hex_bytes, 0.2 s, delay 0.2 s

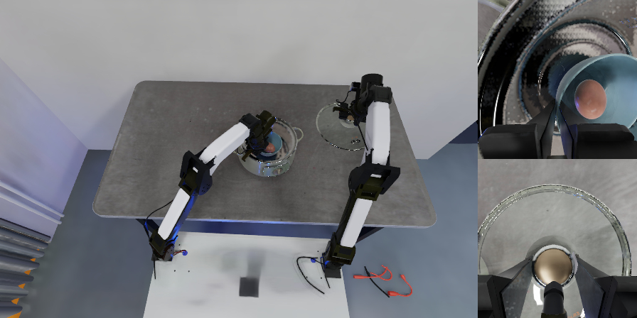R 422 763 630, 8 91 40, 98 -1 -19, 45. L 80 893 561, 17 97 17, 67 -24 70, 3. Camera 987, -1 86 51, 100 1 0

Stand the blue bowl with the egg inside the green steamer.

800800800800800800FFF80380B7EB800800800C84
